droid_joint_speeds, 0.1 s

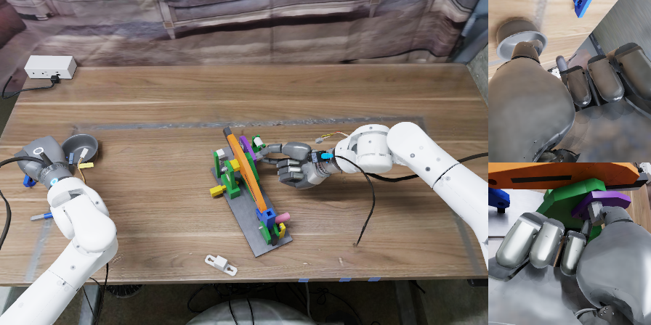R joints -13 -45 -53 -84 112 -48 -24, 587 -34 111, 20 98 -7, 4 6 100, 16, tips -39 -149 234, -38 -176 234, -14 -141 137, 7 -140 130, 21 -146 122. L joints 49 43 30 -105 60 69 -14, 578 464 112, 27 31 -91, 47 78 41, 27, tips -59 152 219, -59 188 219, -25 149 131, -6 151 126, 10 156 118. Camera 37 28 877, 57 -1 -82, -3 -100 0

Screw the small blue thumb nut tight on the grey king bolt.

[0.00, 0.00, 0.00, 0.00, 0.00, 0.00, 0.00, 1.00, 0.000, 0.000, 0.000, 0.000, 0.000, 0.000, 0.000, 0.000, 0.000, 0.000, 0.000, 0.000, 0.000, 0.000, 0.000, -0.29, -0.31, -0.12, 0.41, -0.13, 0.28, -0.06, 0.73, 0.000, 0.000, 0.000, 0.000, 0.000, 0.000, 0.000, 0.000, 0.000, 0.000, 0.000, 0.000, 0.000, 0.000, 0.000]
